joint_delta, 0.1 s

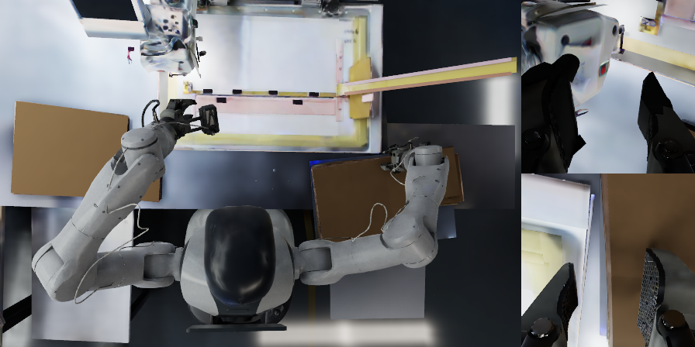R joints -104 51 56 -89 110 29 44, 327 -541 74, 10 16 -98, -98 -16 -12, 37. L joints 89 58 -129 -98 -20 -41 -46, 438 137 425, 55 -25 -80, -84 -10 -54, 32. Camera 268 -19 1421, 0 -4 -100, 1 -100 4

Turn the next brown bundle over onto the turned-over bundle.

R500499500501500500501499 L500500500500500500500501
